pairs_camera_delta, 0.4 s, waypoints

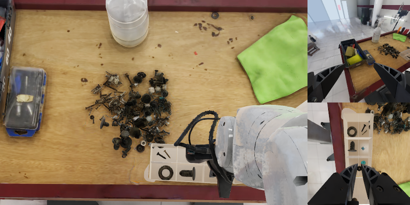R 135 125 854, -8 25 96, 5 -96 26, 10. L -436 80 688, 32 -56 76, 91 40 -8, 90. Camera 918, 0 -26 -96

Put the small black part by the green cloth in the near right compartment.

R: position x=+1 y=+12 z=-4 rotation rx=-0.6 ry=+0.5 rz=+0.3 grip=-10
